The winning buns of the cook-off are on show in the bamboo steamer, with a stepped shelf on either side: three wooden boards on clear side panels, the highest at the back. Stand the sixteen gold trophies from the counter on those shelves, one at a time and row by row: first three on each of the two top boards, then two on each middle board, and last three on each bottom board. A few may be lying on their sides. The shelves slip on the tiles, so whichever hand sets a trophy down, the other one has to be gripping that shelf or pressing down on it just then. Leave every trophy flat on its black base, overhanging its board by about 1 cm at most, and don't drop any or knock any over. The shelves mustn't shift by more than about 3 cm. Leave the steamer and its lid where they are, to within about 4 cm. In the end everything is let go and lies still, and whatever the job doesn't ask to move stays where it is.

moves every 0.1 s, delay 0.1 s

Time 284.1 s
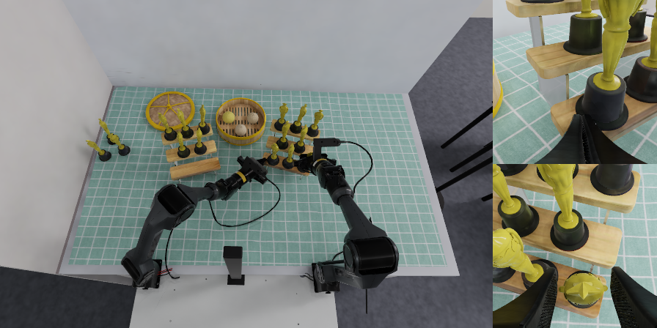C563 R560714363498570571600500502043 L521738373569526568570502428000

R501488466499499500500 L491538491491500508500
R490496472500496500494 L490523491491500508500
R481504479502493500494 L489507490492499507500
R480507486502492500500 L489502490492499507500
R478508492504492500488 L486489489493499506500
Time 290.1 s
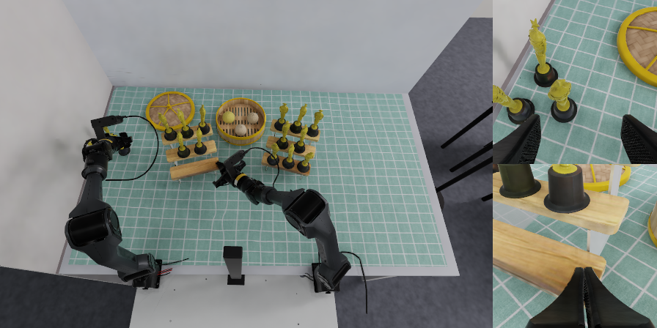C563 R474735366439538570576501566000 L378714380477571567595502531065

L490501500499497499500
L490501500499497499500
L491502500
L491502501499497499500
L493502500
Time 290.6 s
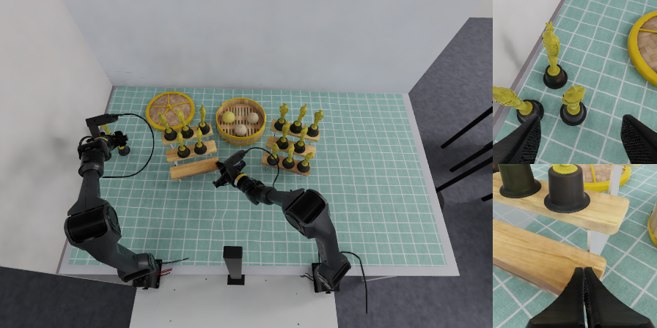C563 R474735366439538570575501566000 L374714381475572565594502534065

L496501500
L498501499
hold
hold
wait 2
R500505500 L497511505
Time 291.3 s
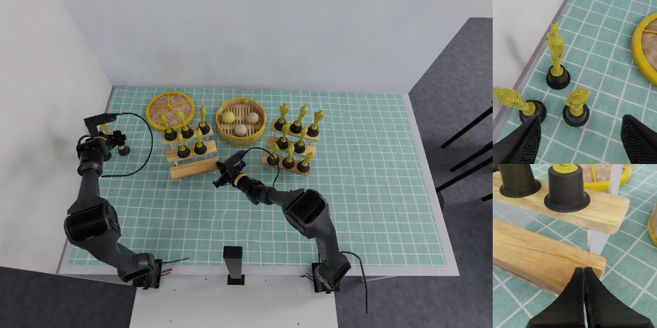C563 R474735365439538569575501566000 L374714381475572564594501535065

R500511501 L495522512
R500515501 L493528517
R500517501 L493529519
R501514501 L493526520
R501513500 L493523521
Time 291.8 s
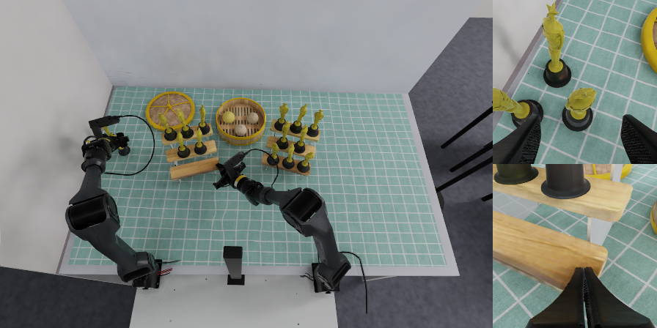C563 R474738366439538570576501566000 L372726386475574563594501535065

R503516498 L493518520502501501494
R504519496 L493514519502501501494
R505522496 L496507514502501501488
R506526495 L498502509502501501488
R506529494497499497500 L500499505502501500488
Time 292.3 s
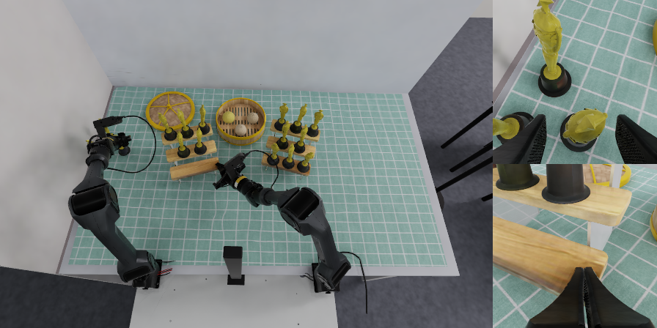C563 R474738366438533571575501566000 L369733391475574563594501535050

R507532493497499497500 L500497504502501500488
R507532493495500496500 L500497503502500500488
R507531493495499495500 L500497503502500501488
R507532493494499494500 L500498503502500501488
R507532493493500494500 L500498503502500500488
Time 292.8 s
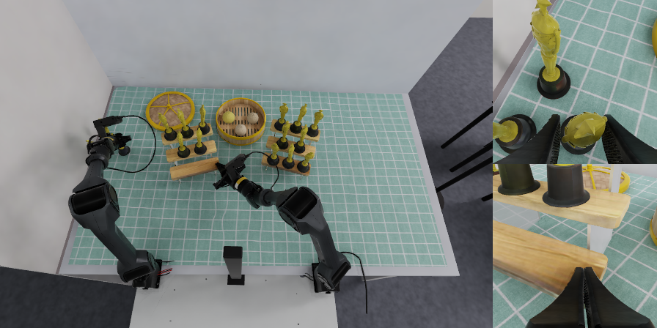C563 R474738366437529572575501566000 L369733392475574563594501535029

R507532492493499494500 L500499503501500500488
R507532492493499493500 L500499503501501501488
R507532492493499493500 L503484501501501500494
R507532492494499493500 L505469500501501500494
R506532492493499493500 L505469500501501500494
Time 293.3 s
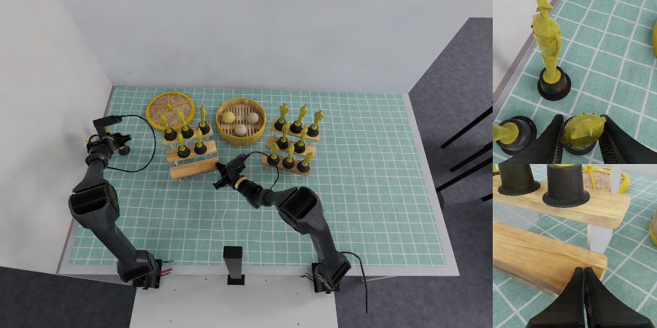C563 R474738366437529572575501566000 L369732392476574562594501535028

R507532492493499493500 L514463497502503501504
R507532492493499494500 L523462494502505501500
R506531492493499494500 L531461492502506501500
R507532492493499493500 L538464490502508501500
R507532492494499493500 L541470487502508500500
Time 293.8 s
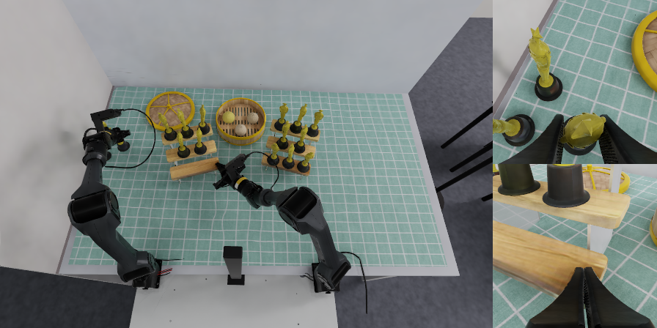C563 R474738366437529572575501566000 L376718390478573565595501531028

R506532492494499493500 L542475485501509500500
R507532492493499493500 L530484489500506500500
R507532492493499493500 L530484487501506500500
R507532492493499493500 L534483484501507500500
R506532492493499494500 L539480480501509500500
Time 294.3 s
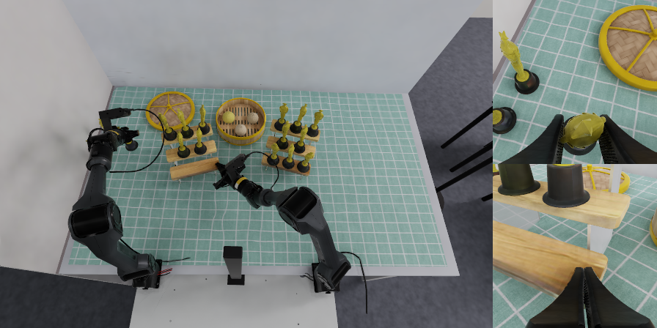C563 R474738366437529572575501566000 L388711384484573566597501523028

R506532492493499494500 L529484486501507500500
R507532492493499493500 L529485484501507500500
R507532492494499493500 L533486480501507500500
R507532492494499493500 L539484475501509500500
R507532492493499493500 L528487482501507500500
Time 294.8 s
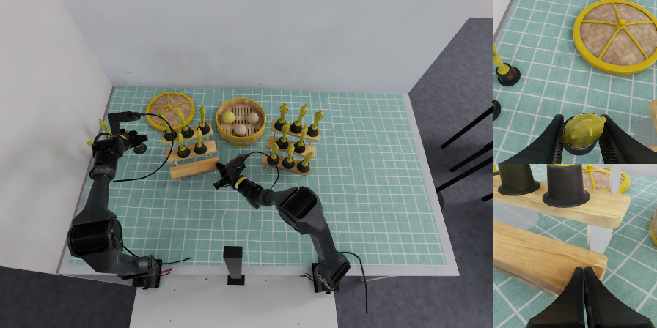C563 R474738366437529572575501566000 L401705377490573568599501513028

R506532492493499493500 L527488481501507500500
R507532492493499493500 L530488477501508500500
R506532492493499494500 L536487472500510500500
R506532492493499494500 L527490479500507500500
R507532492493499493500 L529493481501508500500
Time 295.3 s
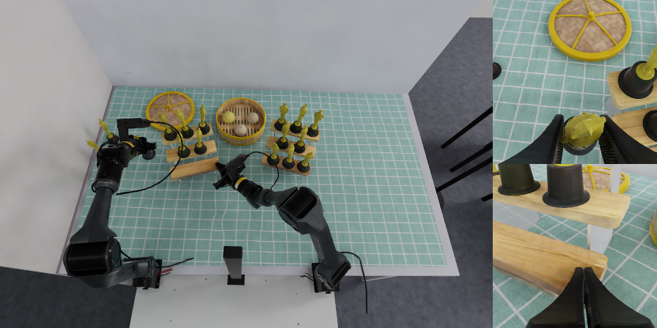C563 R474738366437529572575501566000 L411700369496573568600501504028

R506532492494499493500 L534495480501510500500
R507532492494499493500 L540495477501512500500
R507532492493499493500 L543497480501514500500
R507532492493499493500 L545501484501515500500
R506532492493499493500 L546503487501515500500
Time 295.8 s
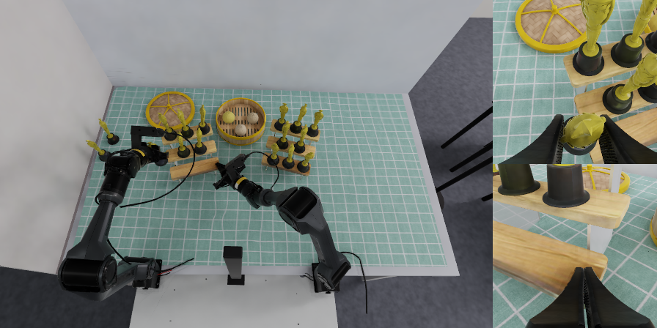C563 R474738366437529572575501566000 L425700361507573568599501489028

R507532492493499493500 L547505491501515500500
R506532492493499494500 L547505496502515499500
R506531492494499494500 L547506499502515499500
R506532492494499493500 L532505500502510500500
R507532492494499493500 L533508500501510500500
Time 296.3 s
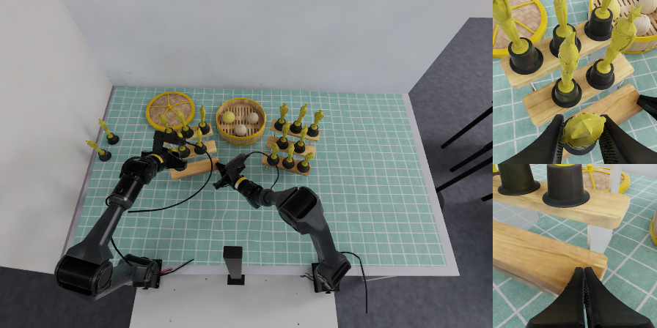C563 R474738366437529572575501566000 L443702359520573566595501470028

R507532492493499493500 L538510500501511499500
R507532492493499493500 L544512500501513500500
R507532492493499493500 L542515504501512500500
R507532492493499493500 L537516508501509500500
R506532492493499493500 L530514510501507500500
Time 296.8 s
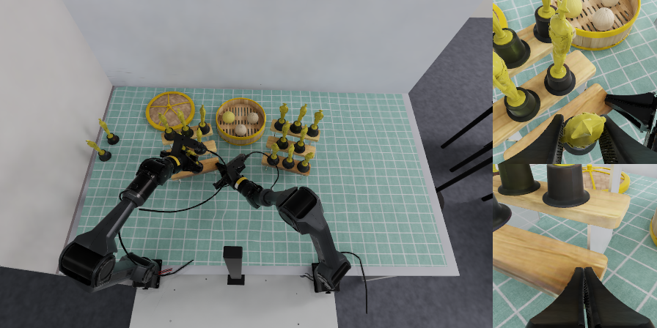C563 R474738366437529572575501566000 L458709360528574561590501457028

R506531492494499494500 L523508509502505499500
R506532492494499494500 L516504511502503499500
R507532492493499493500 L511503512502502499500
R507532492493499493500 L508503512
R507532492493499493500 L507502511
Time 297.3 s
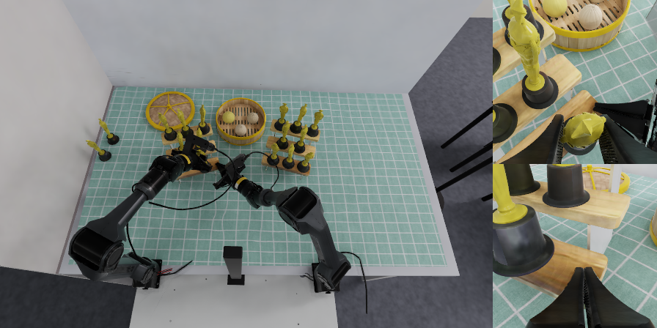C563 R474738366437529572575501566000 L462712363530574560589501455028

R507532492493499493500 L506501510
R506532492493499493500 L505501510502500498500
R506532492493499493500 L505501509
R506531492494499494500 L505501509
R507531492494499494500 L504499507
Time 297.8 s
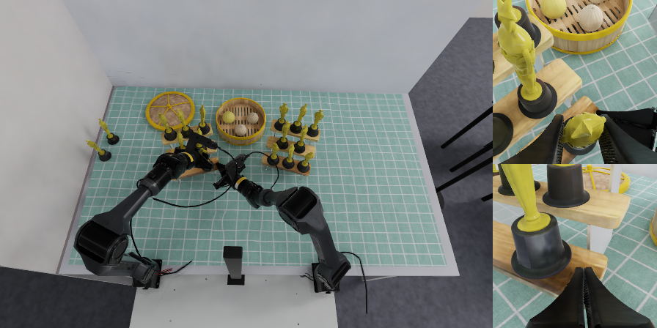C563 R474738366437529572575501566000 L464715366530574560589501455028

R507531492493499493500 L503497505
R507532492493499493500 L503496503
R507532492493499493500 L503496503
R506531492493499494500 L503496503
R506532492493499493500 L503496502
R507532492493499493500 L503497502
R507532492494499493500 L503497502
R506531492494499493500 L503497502
R506532492493499493500 L503497502
R507532492493499493500 L503497502
R507532492493499493500 L503497502
R507532492493499493500 L503497502
R507532492493499493500 L502497502
R506531492493499494500 L501498501
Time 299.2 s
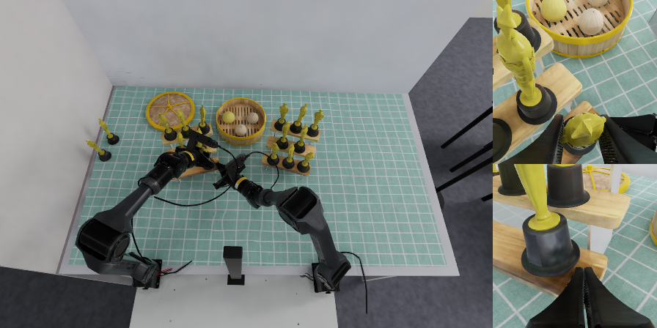C563 R474738366437529572575501566000 L464714367531573561589501455028

R506531492494499494500
R506531492494499493500
R507532492493499493500
R507532492493499493500 L499502500
R507532492493499493500 L499505499
R506532492493499493500 L498506499
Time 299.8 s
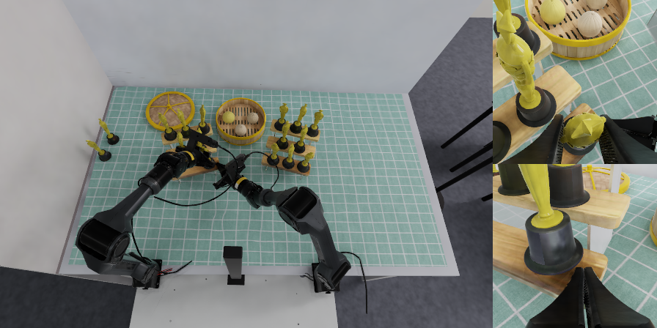C563 R474738366437529572575501566000 L464714367531572562589501454028

R506532492493499493500 L497509498
R507532492493499493500 L497511497499499501500
R507531492494499494500 L497510497
R506531492494499494500 L497510497
R506532492493499493500 L497511497
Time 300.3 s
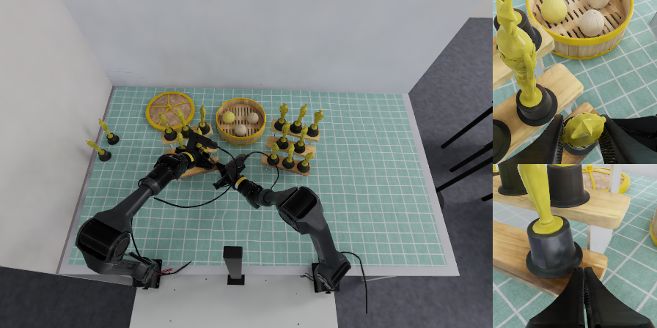C563 R474738366437529572575501566000 L464716367531572562589500455028

R507532492493499493500 L498511497
R507532492493499493500 L498510496
R506532492493499493500 L498509496
R507532492493499493500 L498509497
R507532492493499493500 L498509497
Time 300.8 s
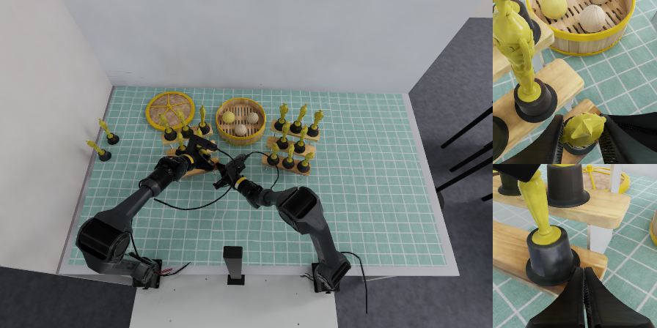C563 R474738366437529572575501566000 L464718367531572563589500455028

R506531492494499494500 L500500500500500500500
R506531492494499494500
R506532492493499493500
R507532492493499493500
R507532492493499493500 L500501499500500501517
R507532492493499493500 L500502499500500501517
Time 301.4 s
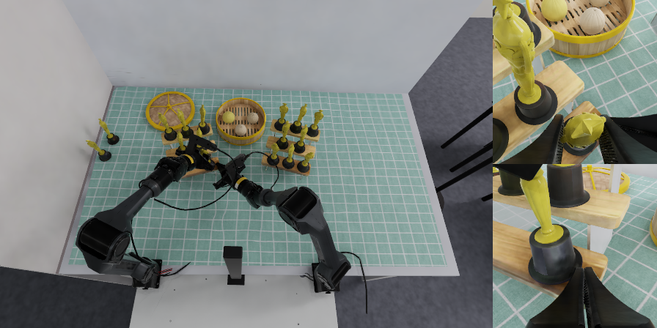C563 R474738366437529572575501566000 L464718367531571563589500455033

R507532492493499493500 L499501499499500500510
R506532492493499493500
R506531492493499493500
R506531492493499494500 L500502499
R507531492494499494500 L494494487
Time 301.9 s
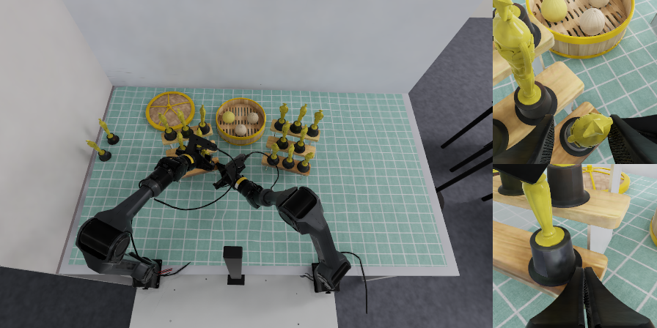C563 R474738366437529572575501566000 L464718367531571563589500455043

R506531492494499494500 L489486475
R507532492493499493500 L477482471500497500506
R507532492493499493500 L467483473501494500506
R506532492493499493500 L472490482500495500500
R506532492493499493500 L469497494500492500505
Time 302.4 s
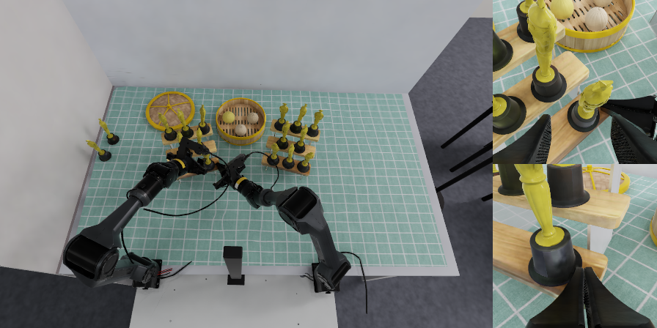C563 R474738366437529572575501566000 L455711360529570565591500459048

R506532492493499493500 L464501504501490501505
R507531492493499493500 L458503508501487500500
R507531492494499494500 L456502509503487500500
R506531492494499494500 L456500509504486500500
R506531492493499493500 L455500508504486500500
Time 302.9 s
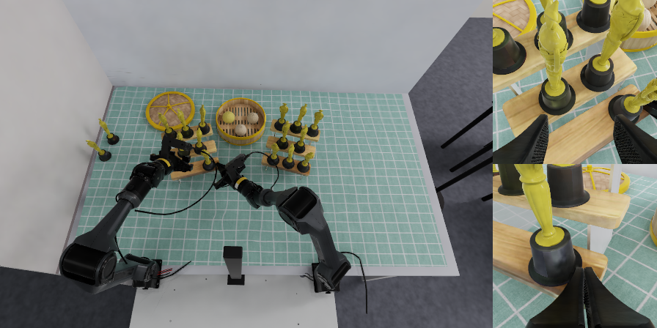C563 R474738366437529572575501566000 L440713363518570569597500475052

R507532492493499493500 L455500506504486500507
R507532492493499493500 L454500504503487500507
R506531492493499494500 L454499503503487500500
R506532492493499493500 L455499502504487501500
R507532492493499493500 L456499502504487500500
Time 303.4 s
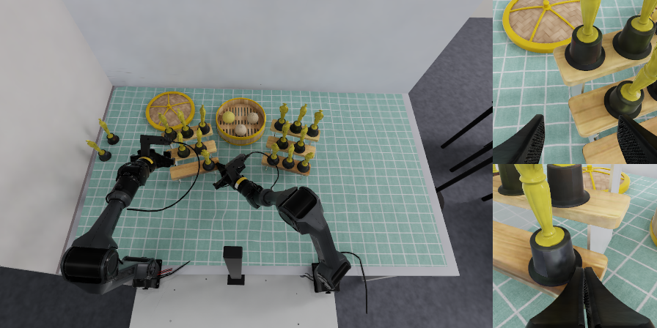C563 R474738366437529572575501566000 L419713367502567574600501496059

R507532492494499493500 L456500501504487500500
R506531492494499494500 L455500502503487501506
R506531492493499493500 L456502503502487501506
R507532492493499493500 L456504503502488501500
R507532492493499493500 L455503505502488501500
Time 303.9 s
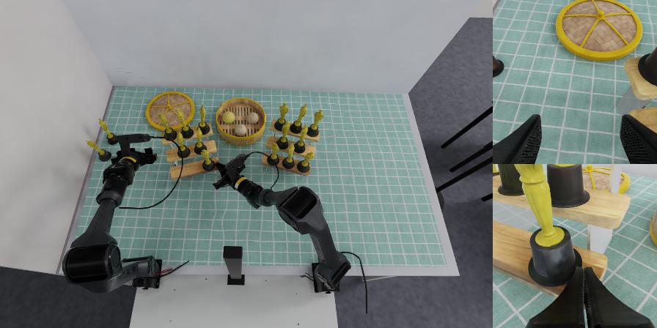C563 R474738366437529572575501566000 L400714368488565575599502515064

R506531492493499494500 L455500507503488501500
R506532492493499493500 L455499508503488501500
R507532492493499493500 L456500508503489501500
R507532492494499493500 L455501508503490501500
R506531492494499494500 L455502508502490501500
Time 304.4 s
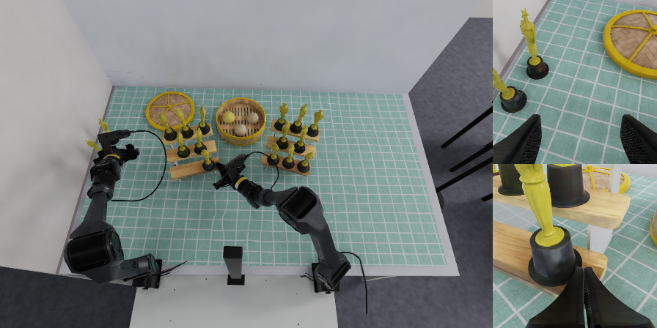C563 R474738366437529572575501566000 L383714371476563574595501530064

R506531492493499493500 L456502507502490502500
R507532492493499493500 L458502506502490501500
R507532492493499493500 L462502504502491501500
R506531492493499494500 L469501503502494501500
R506531492493499493500 L475501502502495501500
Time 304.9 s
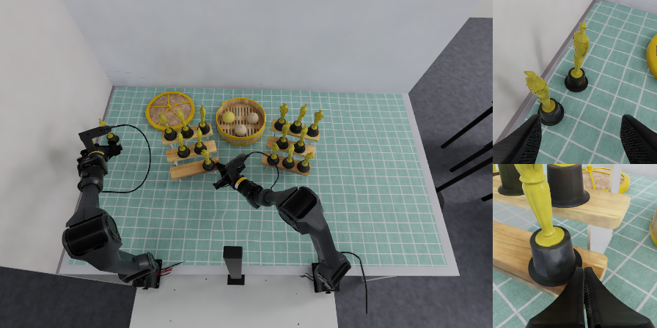C563 R474738366437529572575501566000 L366716374466561571591502542064

R507532492493499493500 L479501501502496501500
R507532492494499493500 L482501501502496501500
R506531492494499494500 L485501501501497501500
R506531492493499493500 L488500501
R507532492493499493500 L489499501501498501500
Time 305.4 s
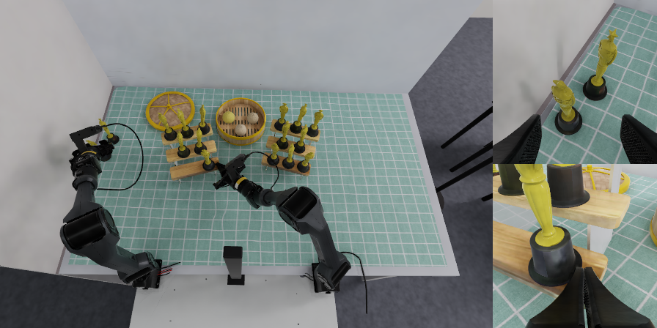C563 R474738366437529572575501566000 L359716374462560570588502547064

R507532492493499493500 L490500500
R506531492493499494500 L490500500501498500500
R506532492493499493500 L491500500
R506532492493499493500 L494499501
R507532492494499493500 L497500501
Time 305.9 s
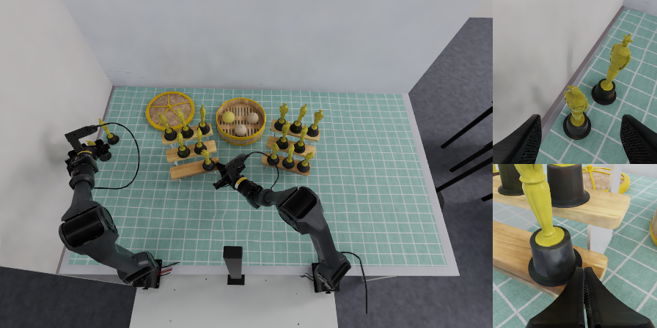C563 R474738366437529572575501566000 L356717374460560570587502548064

R507531492494499494500
R506531492493499493500
R507532492493499493500
R507532492493499493500
R506531492493499494500
R506532492493499493500
R507532492493499493500
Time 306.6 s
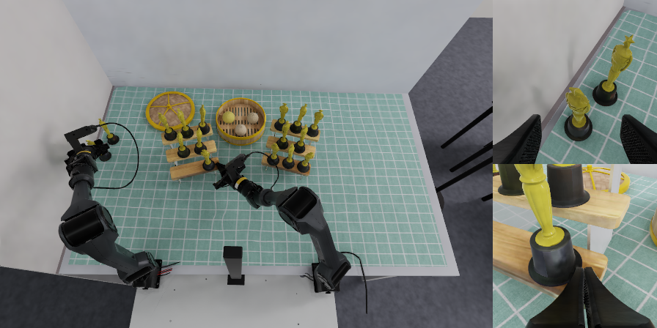C563 R474738366437529572575501566000 L356717374460560570588502548064

R507532492494499493500
R506531492494499494500
R506532492493499493500 L495512508
R507532492493499493500 L491523515
R507532492493499493500 L488530520
R507532492493499493500 L488531522
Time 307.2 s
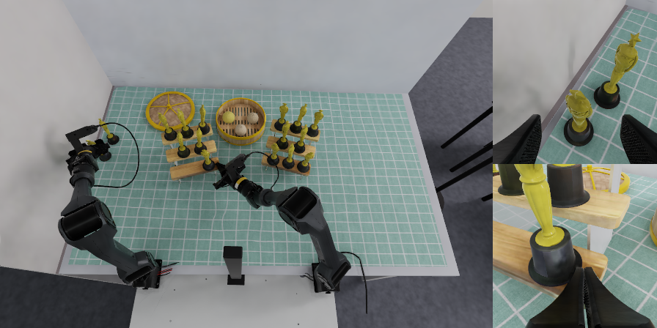C563 R474738366437529572575501566000 L353725379460560569587501549064

R507532492493499493500 L488526521501500501494
R506531492493499493500 L489521520501500501494
R506531492493499494500 L493512513501500501488
R506531492494499494500 L498505508501501501488
R506531492494499494500 L500500504501501501488
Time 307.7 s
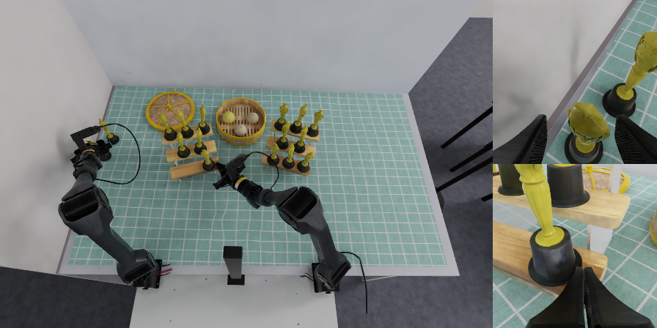C563 R474738366437529572575501566000 L349732384459560569587502550049

R507532492493499493500 L501498503500501500488
R507532492493499493500 L502498502500501500488
R507532492493499493500 L502499502500501500488
R506532492493499493500 L503501501499501500488
R506532492493499493500 L502501501499501500488
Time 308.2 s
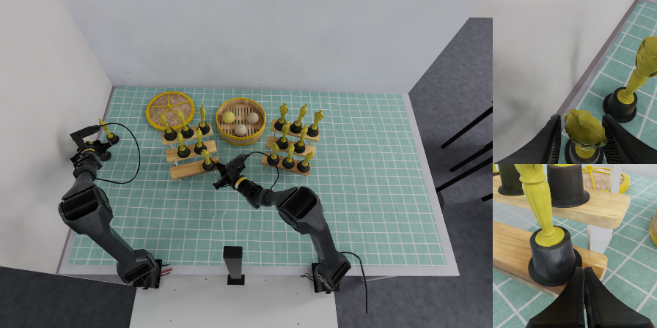C563 R474738366437529572575501566000 L348732385459559569587502550029

R507532492493499493500 L502501501499501500488
R507531492493499494500 L503501501499501500494
R506531492493499494500 L505485500499501500494
R506532492493499493500 L508469500499502500494
R507532492493499493500 L523457499500504500504
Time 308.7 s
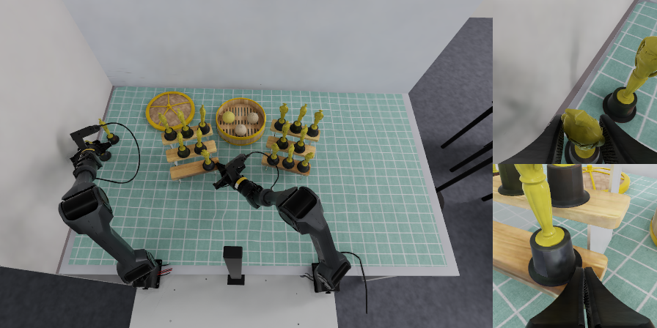C563 R474738366437529572575502566000 L349730385460560569587502549028

R507532492494499493500 L538447499501507500500
R506531492494499493500 L547455499501509501500
R506532492493499493500 L548466497500509500500
R507532492493499493500 L546476495499509500500
R507532493493500493500 L546482492498509500500
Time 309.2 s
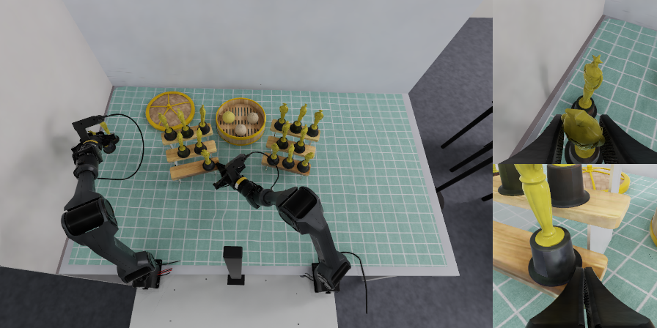C563 R474738366437529572575502566000 L364714385466559574591501541028

R507531492493499493500 L546483490499509500500
R507531492493499493500 L546482489499509500500
R507531493494500494500 L545482487499509500500
R506531492494499494500 L545483485499509500500
R507531492493499493500 L544484484499509500500
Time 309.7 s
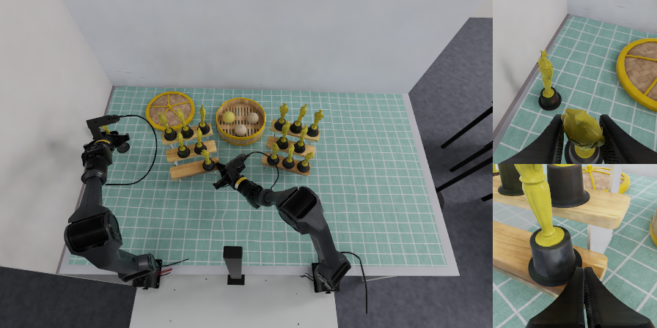C563 R474738366437529572575502566000 L383706381477559577596501528028

R507532493493500493500 L544486482499509500500
R507532492493500493500 L544487480499510501500
R507531493494499493500 L543488479499510501500
R508531493494499493500 L543491479499510501500
R508532493493500493500 L544494480499511501500
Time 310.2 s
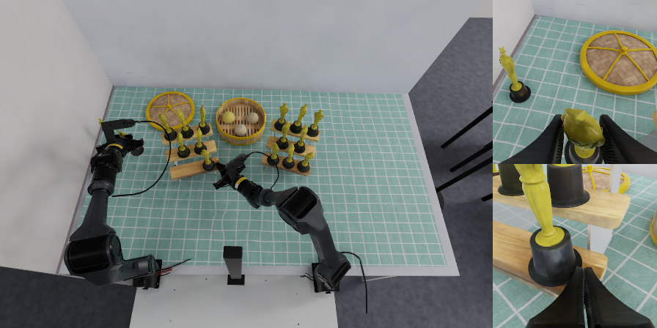C563 R474738366437529572575502566000 L400701374487559580599502515028

R507532492493499493500 L544496480499511500500
R507532492493499493500 L544499480499512500500
R507532493493500493500 L544501480500512500500
R507532492493499493500 L544502481500513501500
R507531492494499493500 L545504481500513500500
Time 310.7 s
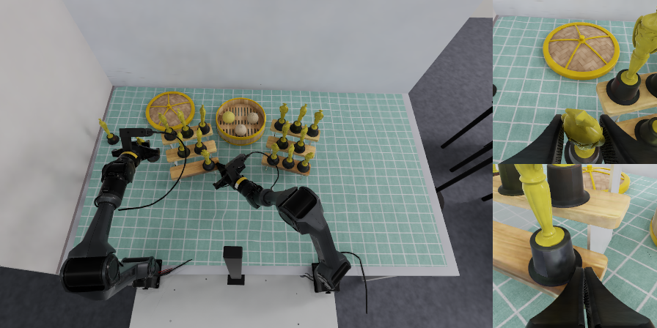C563 R474738366437529572575502566000 L415701367499559580600502500028

R507531493494500494500 L545505483500514501500
R506531492493499493500 L544506483500514501500
R507532492493499493500 L543507483501514500500
R507532493493500493500 L542507482501514500500
R507531493494499494500 L542507482501514500500
